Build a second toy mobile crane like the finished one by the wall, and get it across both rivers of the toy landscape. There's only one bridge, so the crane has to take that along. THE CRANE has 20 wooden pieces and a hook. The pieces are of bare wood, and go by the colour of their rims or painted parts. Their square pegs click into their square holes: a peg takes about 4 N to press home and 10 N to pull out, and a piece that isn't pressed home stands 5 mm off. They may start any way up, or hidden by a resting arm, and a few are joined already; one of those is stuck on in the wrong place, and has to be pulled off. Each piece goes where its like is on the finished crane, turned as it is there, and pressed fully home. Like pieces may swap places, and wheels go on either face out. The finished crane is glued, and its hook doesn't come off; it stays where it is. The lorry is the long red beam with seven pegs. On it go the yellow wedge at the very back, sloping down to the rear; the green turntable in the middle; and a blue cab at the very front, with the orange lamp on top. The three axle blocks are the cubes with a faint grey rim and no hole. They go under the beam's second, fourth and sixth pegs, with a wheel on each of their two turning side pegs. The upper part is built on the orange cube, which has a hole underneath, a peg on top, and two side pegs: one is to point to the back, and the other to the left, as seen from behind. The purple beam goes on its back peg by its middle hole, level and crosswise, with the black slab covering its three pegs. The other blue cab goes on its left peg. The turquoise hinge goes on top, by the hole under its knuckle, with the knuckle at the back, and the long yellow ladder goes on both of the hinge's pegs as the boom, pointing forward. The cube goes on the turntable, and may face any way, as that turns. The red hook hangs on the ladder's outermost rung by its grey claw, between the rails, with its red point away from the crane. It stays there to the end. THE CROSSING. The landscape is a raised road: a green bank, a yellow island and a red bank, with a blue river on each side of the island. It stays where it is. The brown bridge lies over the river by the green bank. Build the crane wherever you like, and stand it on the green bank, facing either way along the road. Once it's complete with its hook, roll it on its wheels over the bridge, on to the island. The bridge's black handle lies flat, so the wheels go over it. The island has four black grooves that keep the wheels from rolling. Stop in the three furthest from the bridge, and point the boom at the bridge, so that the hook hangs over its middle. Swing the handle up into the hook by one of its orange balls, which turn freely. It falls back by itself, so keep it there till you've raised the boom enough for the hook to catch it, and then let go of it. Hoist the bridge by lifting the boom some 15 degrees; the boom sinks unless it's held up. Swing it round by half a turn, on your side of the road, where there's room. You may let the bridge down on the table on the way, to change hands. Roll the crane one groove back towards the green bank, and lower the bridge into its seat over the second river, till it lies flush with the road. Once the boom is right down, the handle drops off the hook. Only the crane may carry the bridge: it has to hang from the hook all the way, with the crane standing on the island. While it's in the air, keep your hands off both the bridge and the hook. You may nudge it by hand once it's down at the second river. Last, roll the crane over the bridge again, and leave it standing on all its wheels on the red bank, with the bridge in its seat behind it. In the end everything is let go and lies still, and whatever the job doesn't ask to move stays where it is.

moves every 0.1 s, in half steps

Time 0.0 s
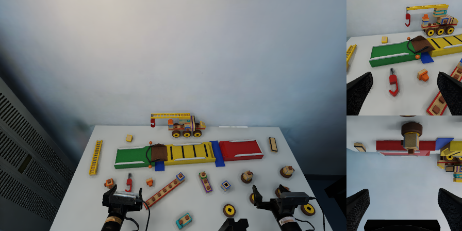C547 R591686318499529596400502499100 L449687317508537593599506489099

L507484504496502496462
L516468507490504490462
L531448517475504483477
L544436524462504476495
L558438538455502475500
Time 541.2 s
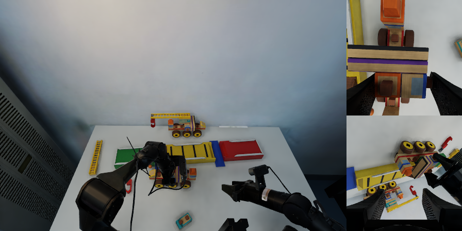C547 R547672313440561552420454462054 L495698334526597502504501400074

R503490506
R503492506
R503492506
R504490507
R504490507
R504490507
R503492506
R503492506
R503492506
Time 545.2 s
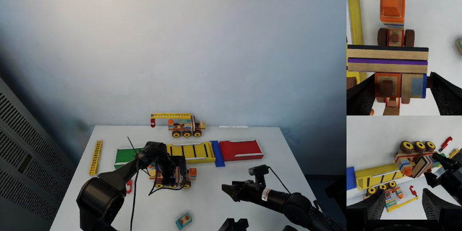C547 R547672313440561552420454461054 L495698334526597502503501400074

R504490507
R503490506
R503492506
R503490506 L500502500
R504490507
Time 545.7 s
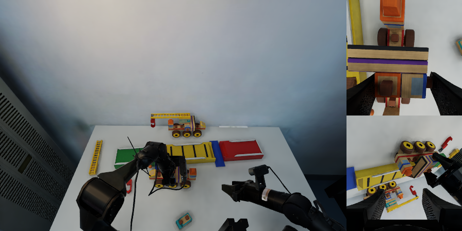C547 R547672313440561552420454461054 L495698334526597502503501400074

R504490507
R504490507
R503492506
R503492506
R503492506
R504490507
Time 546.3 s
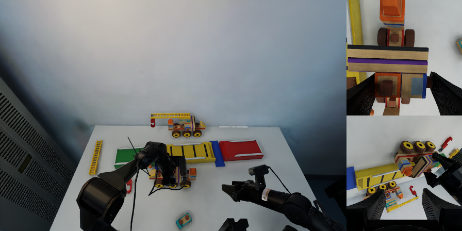C547 R547672313440561552420454461054 L494698334526597502503501400074

R504490507
R503492506
R503492506
R503492506
R503492506
R503492506
R503492506
R503494506
R501496504
R501496504
R501494504
R501496504
R501496504
R501496504
R501494504
R501496504
R501496504
R501496504
R501496504
R501496504 L500506500
R501496504 L499514501
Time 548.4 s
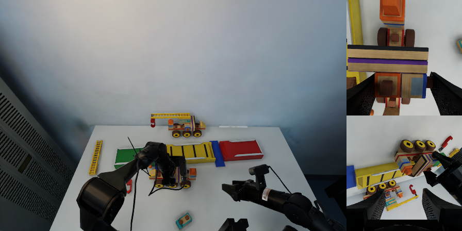C547 R547672313440560553420455461054 L494699334526597502503501400074

R501496504 L500512500
R501496504 L500508500
R501496504 L497512494496500501490
R501496504 L493516490493500504490
R501496504 L490518484492500506490
R501496504 L489520483489500506490
R501496504 L489524483489500506490
R501496504 L487528482487500507490
R501496504 L489528483490500507490
R501496504 L489526483490500507490
R501496504 L487528482489500506490
R501496504 L487528482487500507490
R501496504 L487526482487500507490
R501496504 L487528482487500507490
R501496504 L489526483490500507490
R501496504 L489526483490500507490
R500496503 L489526483489500506490
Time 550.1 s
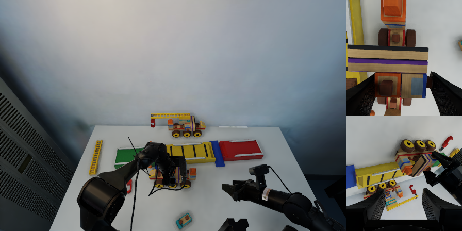C547 R548672313440560553420455461054 L495699334526597503503502400074

R500496503 L487528482487500507490
R501496501 L487528482487500507490
R501496501 L487526482490500507490
L489526483490500507490
L489526483489500506490
L487528482487500507490
L487528482487500507490
L487526482489500506490
L491520486492500506490
L493514490493500504490
L496506493496500501490
L499498499499500501490
L499492499
L500486497500500500490
L500486500
L500486500
L500490497
L499494496497500500490
L499496496
L500498494
L500498494
L499498496
L500498494
L499498496
L499498496
L500498494
L500498494
L499498496
L499498496
L499498496
L499498496
L499498496
L499498496
L499498496
L499498496
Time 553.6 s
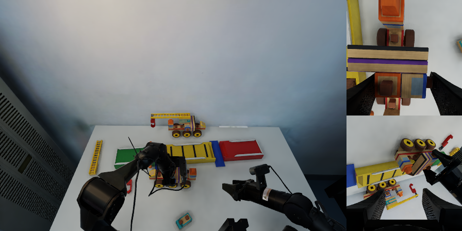C547 R548671313440560553420455461054 L495699334526597502503501400074

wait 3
L501502499
L501506499
L500506500
L500506500
L497510494497500503490
L493514490496500504490
L491516486493500504490
L491518486492500506490
L490522484492500506490
L489526483490500507490
L489526483490500507490
L489524483492500506490
L489524483492500506490
L489526483490500507490
L489524483490500507490
L490520484492500506490
